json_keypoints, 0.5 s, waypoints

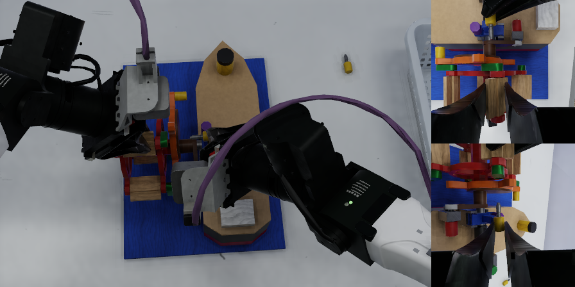R 287 7 165, 41 76 -50, 69 9 71, 12. L 281 97 175, 7 -77 -64, -100 -9 0, 20. Camera 4 4 860, 37 0 -93, 2 -100 1
{"right": {"points": [237.9, -84.9, 225.1, 275.8, 5.3, 153.8, 298.2, 8.4, 176.8]}, "left": {"points": [273.4, 189.4, 252.1, 261.4, 95.7, 175.4, 301.4, 99.2, 175.5]}}

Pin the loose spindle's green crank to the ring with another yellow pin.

{"right": {"points": [242.1, -81.9, 230.1, 286.0, 9.5, 165.1, 299.6, 11.0, 179.6]}, "left": {"points": [267.4, 190.2, 264.1, 258.6, 97.3, 186.7, 293.2, 100.5, 186.7]}}
